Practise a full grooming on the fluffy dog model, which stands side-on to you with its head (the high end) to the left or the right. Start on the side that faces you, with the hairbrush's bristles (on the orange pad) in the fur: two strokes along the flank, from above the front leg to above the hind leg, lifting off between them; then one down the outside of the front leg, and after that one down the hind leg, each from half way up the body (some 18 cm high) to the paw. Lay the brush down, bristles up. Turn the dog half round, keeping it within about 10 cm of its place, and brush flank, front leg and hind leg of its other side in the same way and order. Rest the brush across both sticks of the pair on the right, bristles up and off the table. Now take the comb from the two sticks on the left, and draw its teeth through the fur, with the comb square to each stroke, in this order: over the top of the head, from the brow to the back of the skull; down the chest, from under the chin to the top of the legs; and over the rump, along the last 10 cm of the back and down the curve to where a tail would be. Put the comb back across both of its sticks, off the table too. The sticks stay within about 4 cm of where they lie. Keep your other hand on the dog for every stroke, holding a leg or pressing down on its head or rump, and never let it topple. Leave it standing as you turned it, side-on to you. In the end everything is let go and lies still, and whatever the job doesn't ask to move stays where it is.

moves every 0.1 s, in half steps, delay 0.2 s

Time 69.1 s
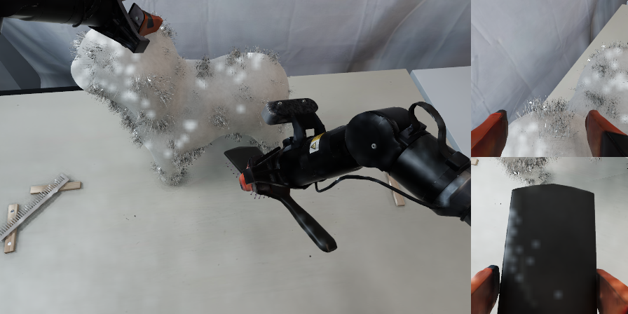C556 R516618322449583524584541535068 L470573368544555571569530434059

R469468487443556560490
R471466490441554560490
R471466492438552562490 L524476485508506497515
R471466490436550561490 L549454471519514495515
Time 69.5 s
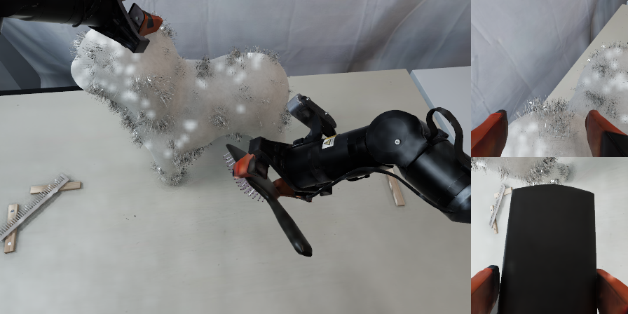C556 R512614319432571519571570492068 L470573368544555571569530434059

R473464490433546561490 L575468432516528498508
R473464490431542561490 L592494398512540504500
R477464489426538562490 L590522370505550509500
R478464487424534562490 L583534359501554508500
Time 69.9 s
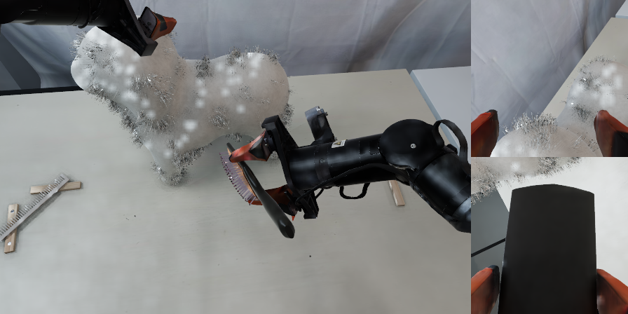C556 R507608317418554518539577450068 L477569361551549570563534430074

R482464485427528558490 L572532351503556505500
R484464486431522555490 L567528348506556499500
R488468486445514545490 L563524343509556493500
R492470489456508538490 L562520341510558489500
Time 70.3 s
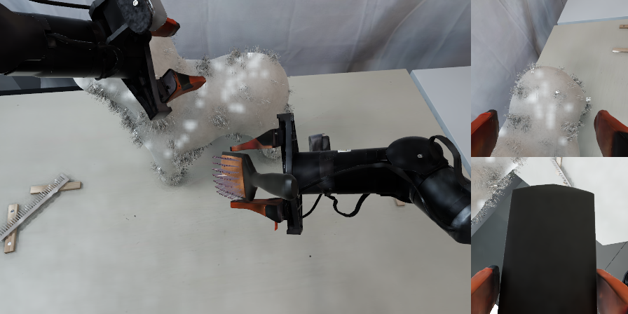C556 R504604314408534516507557418068 L490573338568550554540537416074

R497480495474504525490 L541518340506556489500
R498488500486504514490 L522520337503552490500
R499496504493504507490 L540516389500546484500
R499498504493504505490 L567510441499540478500
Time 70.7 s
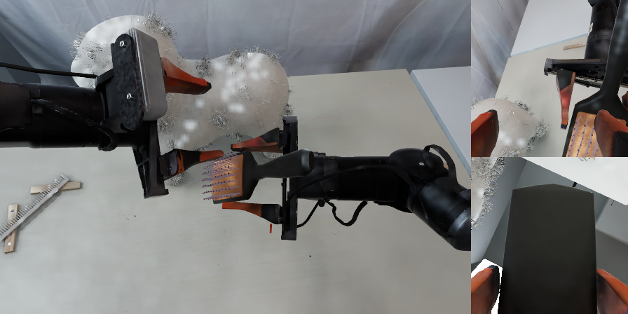C556 R503600312403522514495539408068 L497576313583544534516540410074

R499498504495502505490 L587510484496532473500
R499498504495502505490 L592518503492528475500
R499500504497502504490 L581524510491520477500
L568524508493516481500
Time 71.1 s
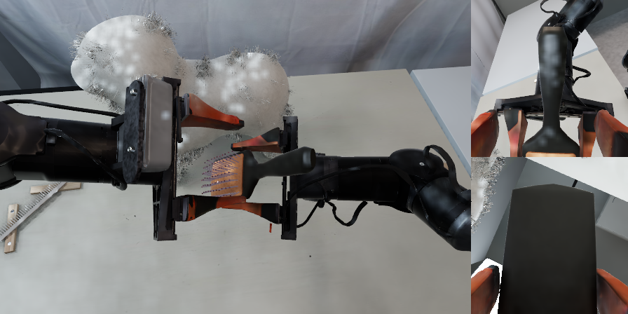C556 R503599312403521514494538408068 L507577302593532515501540408074

L542516504496510487500
L522510501495506493500
L510508499
L508510499
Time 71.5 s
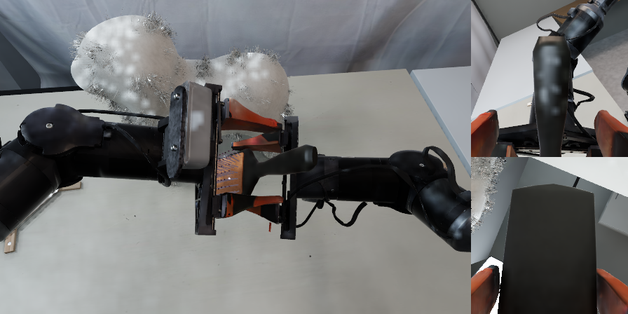C556 R503599312403519515493537407068 L516579303597523508499538408074

L506512499
L506512499
L504510499
L504506499
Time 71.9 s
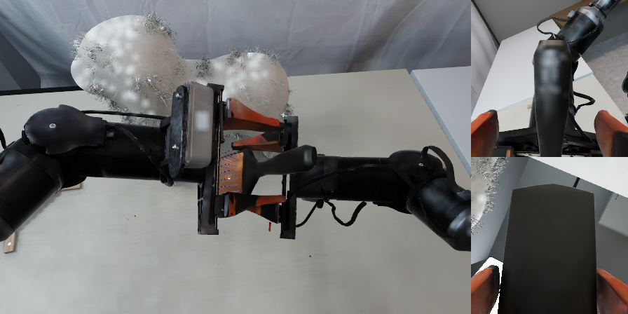C556 R503599312403520515493537407068 L517579303597522508499538407074

hold
hold
hold
hold
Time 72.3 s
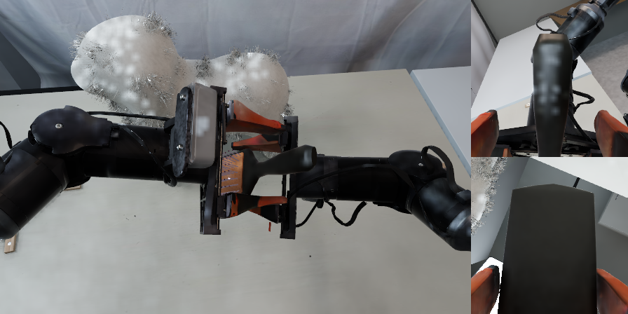C556 R503599312403520515493537407068 L518580304597523507498537407074

L500500500500500500460
L500498500500500500460
L500500500500500500460
L500498500500500500460
L500500500500500500472
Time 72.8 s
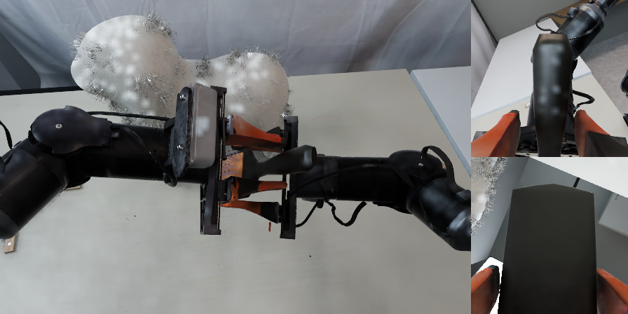C556 R503599312403520515493537407068 L518580304597523507498537407034

L498498502502500500478
L498498502502500500478
L500498502500500500478
R500500498500500500532
R500500498500500500532
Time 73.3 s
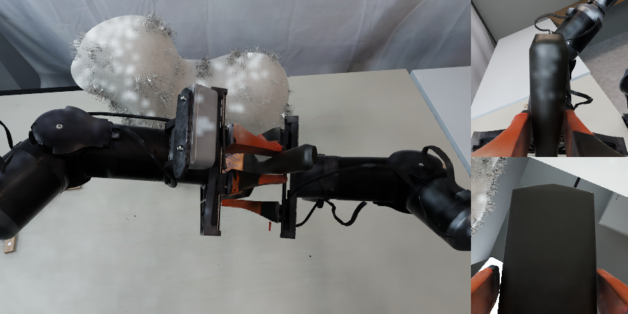C556 R503599312403519515493537407068 L518581303597523507498536407023

R500500498500500500527
R500500498500500500507 L498496500
L498496498
L498496498
